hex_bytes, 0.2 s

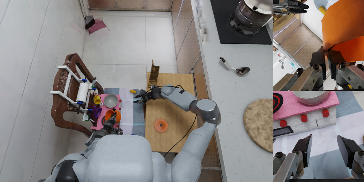R -3 1254 485, -73 69 7, 22 14 96, 42. L -139 1144 344, 23 52 82, -69 68 -24, 5. Camera 1420, 1 91 41, 100 -1 0

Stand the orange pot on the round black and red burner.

7EA8D088B75472B7A292883685F83E75C8018CFFFF
